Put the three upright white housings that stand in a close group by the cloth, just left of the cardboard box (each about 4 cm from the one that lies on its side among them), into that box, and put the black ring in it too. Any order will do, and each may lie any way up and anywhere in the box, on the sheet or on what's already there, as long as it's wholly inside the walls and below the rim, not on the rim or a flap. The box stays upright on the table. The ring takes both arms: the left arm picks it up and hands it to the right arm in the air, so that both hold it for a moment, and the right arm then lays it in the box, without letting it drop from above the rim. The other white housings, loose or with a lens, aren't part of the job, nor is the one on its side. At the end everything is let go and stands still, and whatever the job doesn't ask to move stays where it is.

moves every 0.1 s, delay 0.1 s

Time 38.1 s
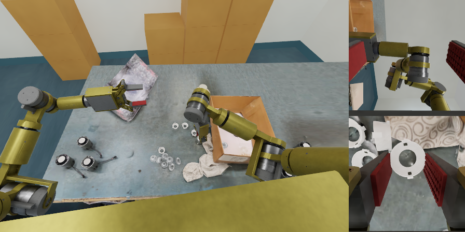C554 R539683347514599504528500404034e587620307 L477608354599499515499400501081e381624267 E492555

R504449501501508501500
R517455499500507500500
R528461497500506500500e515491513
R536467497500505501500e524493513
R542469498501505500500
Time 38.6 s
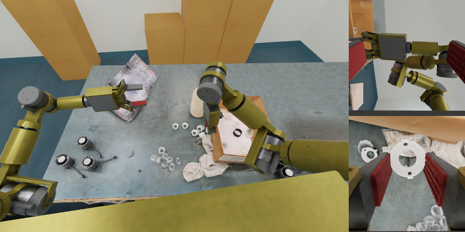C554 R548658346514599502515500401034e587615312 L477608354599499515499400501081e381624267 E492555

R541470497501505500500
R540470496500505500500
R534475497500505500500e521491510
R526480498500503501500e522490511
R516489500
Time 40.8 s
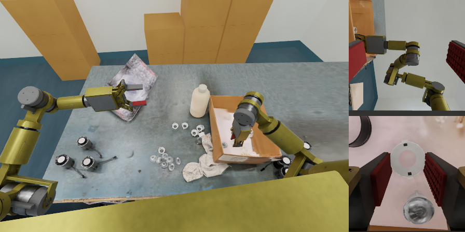C554 R584687342514599501505501400036e621629293 L477608354599499515499400501081e381624267 E492555

R500490500500500500513
R499482500
R498470502500496500500
R497459502500493500500
R484461510500494500500
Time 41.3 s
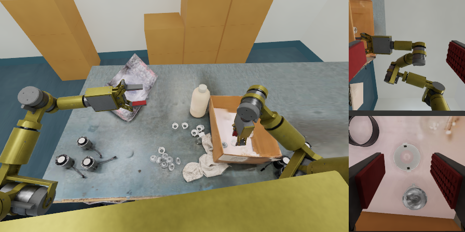C554 R584677342515599501509500400049e618627297 L477608354599499515499400501081e381624267 E492555

R472466517500495500500
R467469519501496501500
R465470520501497501500
R465471519500497500500
R465471519500497500500
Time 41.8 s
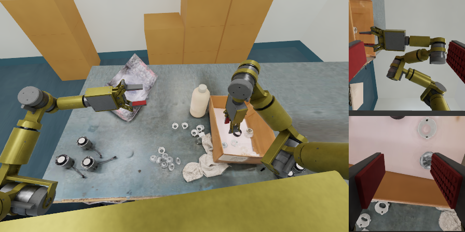C554 R569660351514599503517500402049e603618311 L477608354599499515499400501081e381624267 E492555

R465471519500497500500
R465470519500497500500
R472475516
R478481512501498500500e490474516
R488490506e499484510
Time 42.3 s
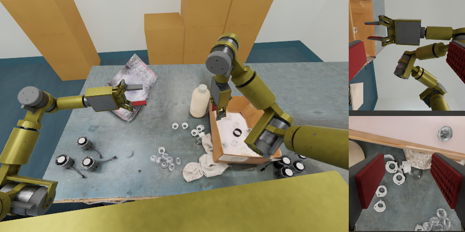C554 R552646359514599503522500402049e589604322 L477608354599499515499400501081e381624267 E492555

R499496503
hold
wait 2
R495508500e499502499
R482530501499501501500e496507495
R471555502e493512491
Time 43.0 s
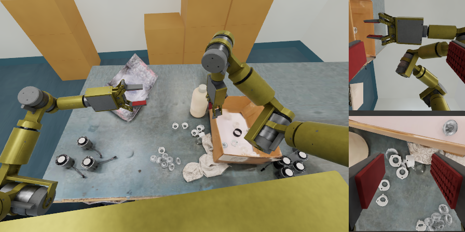C554 R548648361513599503523500403049e588602323 L477608354599499515499400501081e381624267 E492555

R468571500e490514488
R472574497e490514487
R480564496500500499500e491511489
R489540496e494507493
R496514498e497502497
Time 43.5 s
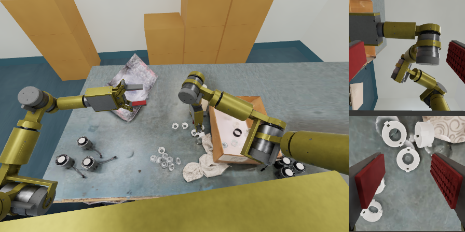C554 R533682361513599503522500402049e584608318 L477608354599499515499400501081e381624267 E492555

R500502500
hold
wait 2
R499506500501499500500
R499512500
R500509499
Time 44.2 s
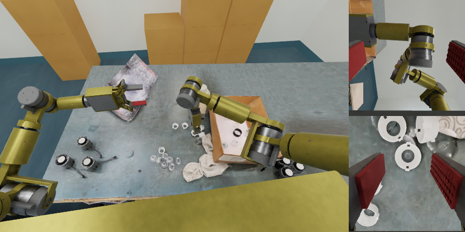C554 R532686361513599504523501403049e583609317 L477608354599499515499400501081e381624267 E492555

R501509500
R500512501
R500510500
R501511499
R501513500
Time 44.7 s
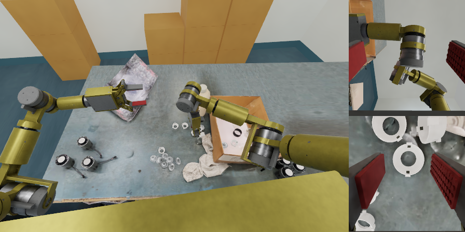C554 R532691361513599504523501403049e583610316 L477608354599499515499400501081e381624267 E492555

R501509500
R500502499500500499479e496503496
R500500499500500499479e496502496
R499500499500500500486
R500500500500500501493
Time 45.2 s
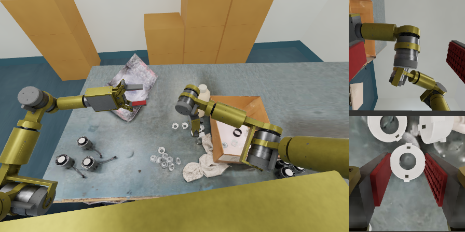C554 R532694361514599505523501403035e582612314 L477608354599499515499400501081e381624267 E492555

R500500500500500500493
R500500500500500500493
R500489500
R500479500
R499465501500501500490
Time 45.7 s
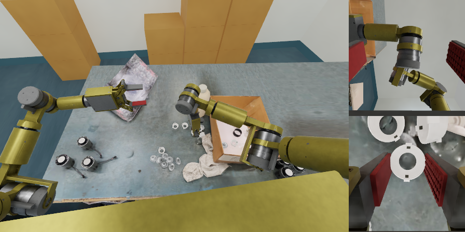C554 R532692361514599504523501403035e582611315 L477608354599499515499400501081e381624267 E492555

R499454501500503500490
R504451501500505501490
R509451500500506501490
R522458500501505501490
R534464500501504501490
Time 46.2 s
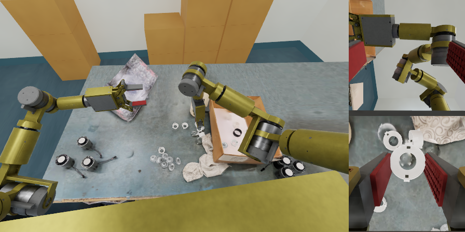C554 R537667360514599503516500401035e583606319 L477608354599499515499400501081e381624267 E492555

R539468500500504500490e530495510
R540470500500503500490e531493510
R542470501501503500490
R541470500501504500490
R534475500
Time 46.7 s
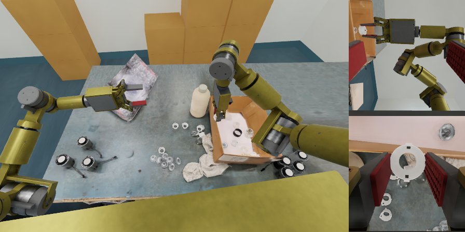C554 R558650359515599502509500400035e596604323 L477608354599499515499400501081e381624267 E492555

R527480500500502501490
R514489500
R503497501
hold
hold
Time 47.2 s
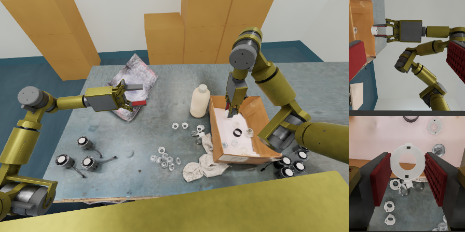C554 R568643359514599501505501400035e603604323 L477608354599499515499400501081e381624267 E492555

R501510501e504505497
R503535502500501501490e513515489
R509562502499502501490e522526480
R518578500e528530473
R524581495e530529470
R524569492500500498490e526523473
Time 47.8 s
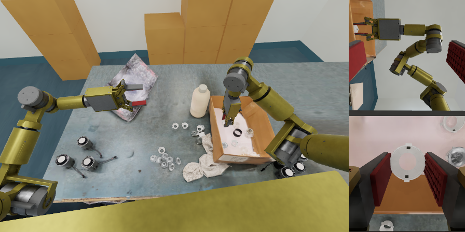C554 R571671361512599501504501400035e611613315 L477608354599499515499400501081e381624267 E492555

R518544493e516513482
R508517496e506505493
R502502499
hold
hold
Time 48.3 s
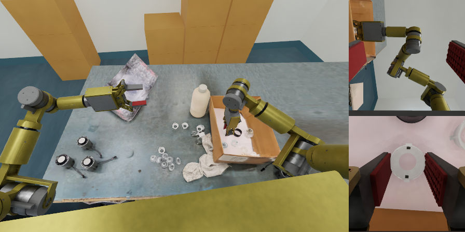C554 R577687359514599501504500400035e618619308 L477608354599499515499400501081e381624267 E492555

hold
R500499500500499500516
R500499500500499500516
R500489500500500500513
R500479500
R499470501500505500500
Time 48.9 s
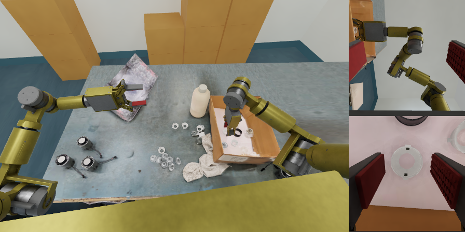C554 R578684359514599501506500400049e617618309 L477608354599499515499400501081e381624267 E492555

R499464501500510500500
R496466502501514500500
R494469502501517500500
R487471504500516501500
R482473507500516501500
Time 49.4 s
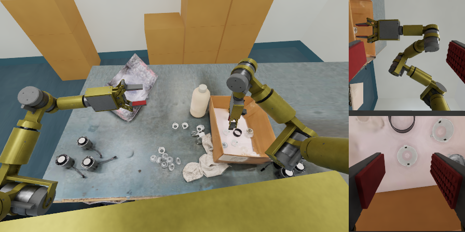C554 R576667359515599498480501402049e610614314 L477608354599499515499400501081e381624267 E492555

R476476508500517501500
R471478509500517500500
R470477509500516500500
R470477509500516501500
R470477509500517501500
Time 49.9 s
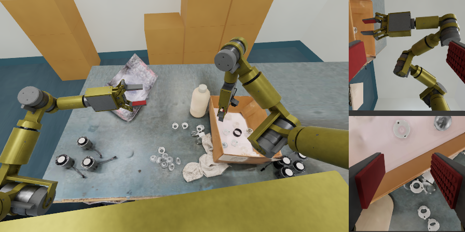C554 R563654363512599493449500414049e594606321 L477608354599499515499400501081e381624267 E492555

R470477509500517500500
R475481508500513500500e485474512
R480484506500510500500e493477511
R492491504501505500500
R497497502
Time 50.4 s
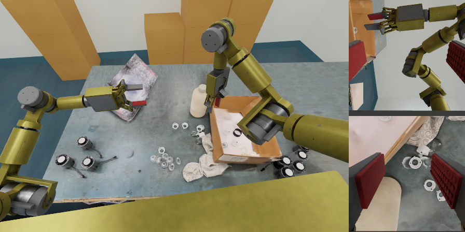C554 R550645367510599490428500431049e584594326 L477608354599499515499400501081e381624267 E492555

hold
hold
hold
R496507501e500500500
R488529503e502503499
R482554504e504507498
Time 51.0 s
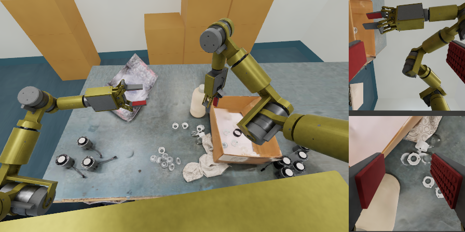C554 R547648368509599491428500431049e584595326 L477608354599499515499400501081e381624267 E492555

R483570502e505509497
R489574498e505510496
R496565496499501499500e504508497
R501541497e502504498
R502515498e500502499
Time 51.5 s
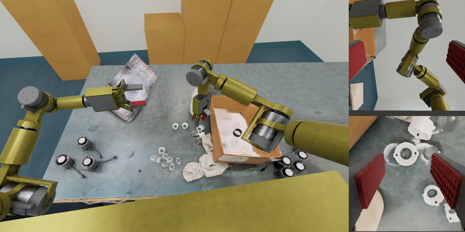C554 R540682368509599490427500431049e586599324 L477608354599499515499400501081e381624267 E492555

R501502499
hold
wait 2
R500506500
R501512500
R502509499
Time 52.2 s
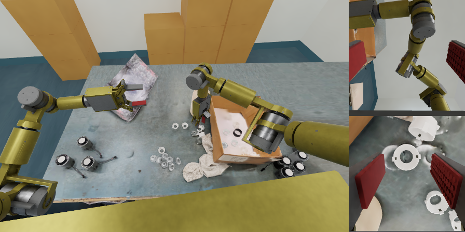C554 R541686368509599490427500432049e586600324 L477608354599499515499400501081e381624267 E492555

R501509499
R500512500
R500511500
R500511500
R500512500
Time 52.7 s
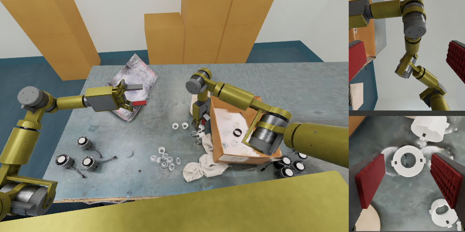C554 R541692368509599490427500432049e586601323 L477608354599499515499400501081e381624267 E492555

R500509499
R501503499500500499479
R500500500500500499479
R499500500500500500487
R500500500500500500493
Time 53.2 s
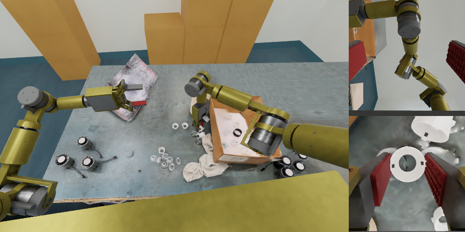C554 R541695368510599490427500432035e585602323 L477608354599499515499400501081e381624267 E492555

R500499500500500500493
R500499500500500500493
R500489500
R500478500
R499468501500495500490
R500461501500489500490
R499460502501485501504e508486510
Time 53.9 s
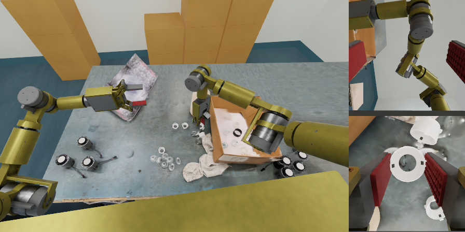C554 R541684368511599490431501427035e586599324 L477608354599499515499400501081e381624267 E492555

R499462501500483501500
R504464502500483500490
R505464503501483500490
R514466504501483500504
R522468505500483500500
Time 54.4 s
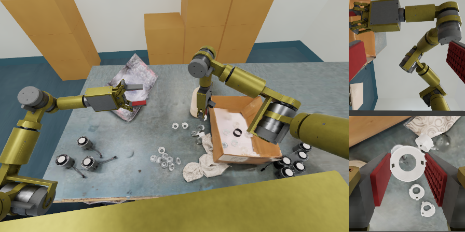C554 R543664368513599495459500409035e591593329 L477608354599499515499400501081e381624267 E492555

R530471506500483500490
R535473507501483500490e526497503
R537474507501483499504e526497502
R535474506500484500500
R530477506500486500490
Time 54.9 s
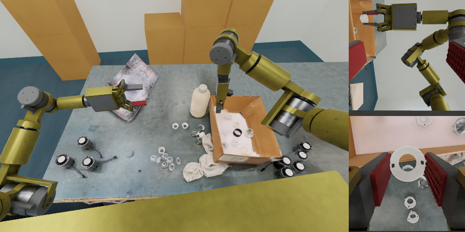C554 R560649371514599499492501400035e604589332 L477608354599499515499400501081e381624267 E492555

R525482505500489500490
R513490503500495500504
R504497501
R500500500500500500490
hold
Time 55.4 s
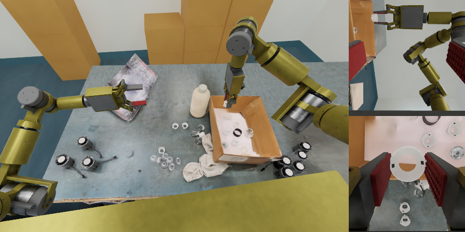C554 R568642373514599501505500400035e612586332 L477608354599499515499400501081e381624267 E492555

R500499500500500500504
R502512502e503506497
R505546506500501501490e508523489
R513580506499501502490e513539480
R523596501499500500504e516545474
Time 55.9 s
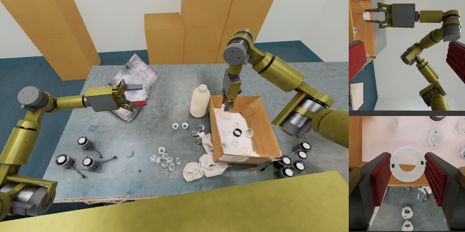C554 R569656375512599502505501400035e613592330 L477608354599499515499400501081e381624267 E492555

R528589495e514539473
R521559493499499498490e509525481
R509523495e503509493
R501504499500500500504
hold
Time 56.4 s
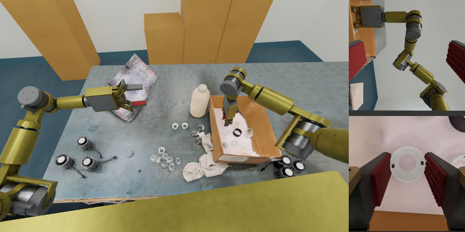C554 R578687375514599501505500400035e619606320 L477608354599499515499400501081e381624267 E492555

R500500500500500500490
hold
R500499500500500500516
R500499500500500500516
R500491500500500500513
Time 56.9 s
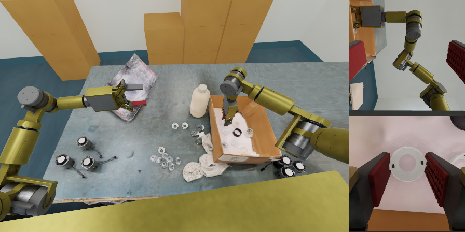C554 R578687375514599501506500400041e619606321 L477608354599499515499400501081e381624267 E492555

R500482500
R500469500500500500535
R500458501500500500535
R499453502501500500524
R499452501501500500507
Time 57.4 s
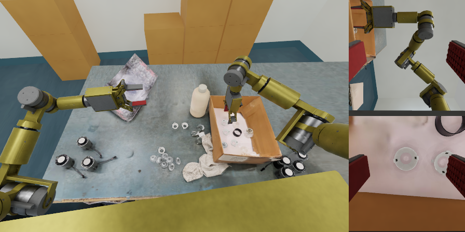C554 R578672374514599501506500400079e619601323 L477608354599499515499400501081e381624267 E492555

R499454502
R500455502
R500465501
R499476501
R499488501
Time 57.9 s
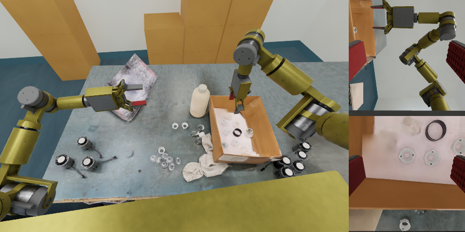C554 R579650374515599501506500400083e618593328 L477608354599499515499400501081e381624267 E492555

R499496501
hold
hold
hold
hold
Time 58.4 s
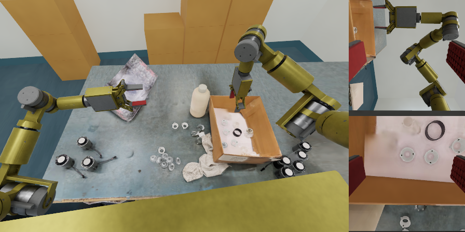C554 R578648375514599502506501400083e618592329 L477608354599499515499400501081e381624267 E492555

hold
hold
hold
hold
hold
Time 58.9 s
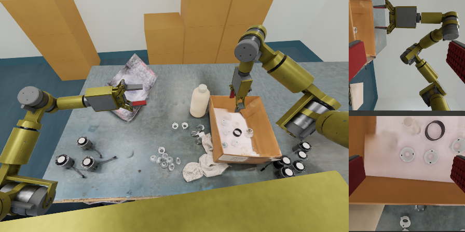C554 R578648375514599502506501400083e618592329 L477608354599499515499400501081e381624267 E492555

hold
hold
hold
hold
hold
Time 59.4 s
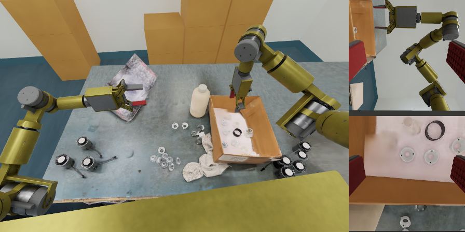C554 R578648375514599502506501400083e618592329 L477608354599499515499400501081e381624267 E492555

done
